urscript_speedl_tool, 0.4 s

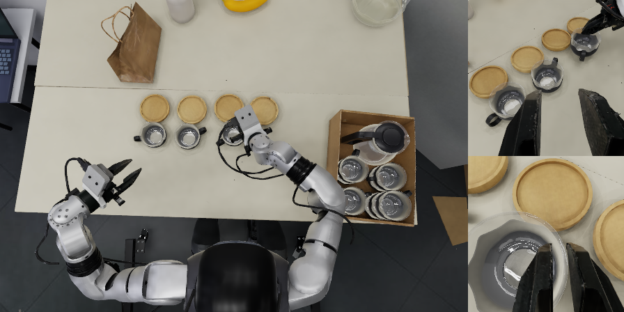R 13 833 243, -32 72 61, 88 0 47, 8. L -247 683 97, 60 43 67, 75 -1 -66, 26. Camera 896, -1 98 18, 100 1 0

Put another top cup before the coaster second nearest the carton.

speedl(in_tool([-0.008, -0.006, 0.012, 0.01, 0.00, 0.00]), a=5) # right
rq_move(251) # right
speedl(in_tool([0.000, 0.000, 0.000, 0.00, 0.00, 0.00]), a=5) # left
rq_move(172) # left
